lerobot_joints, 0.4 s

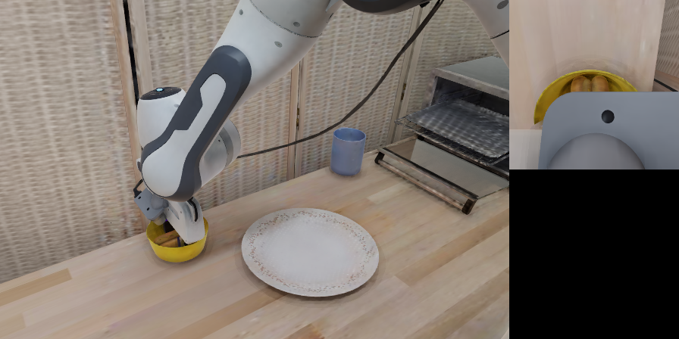R joints 23 42 3 -108 -3 149 -19, 560 277 25, 0 0 -100, 100 0 0, 58. Camera -91 517 566, 73 -47 -50, -54 -84 1
{"j1.pos": 23.5, "j2.pos": 42.0, "j3.pos": 2.7, "j4.pos": -107.6, "j5.pos": -3.2, "j6.pos": 149.3, "j7.pos": -18.5, "grip.pos": 72}

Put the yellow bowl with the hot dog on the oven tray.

{"j1.pos": 25.1, "j2.pos": 32.9, "j3.pos": 1.9, "j4.pos": -115.2, "j5.pos": -5.2, "j6.pos": 150.3, "j7.pos": -15.6, "grip.pos": 65}
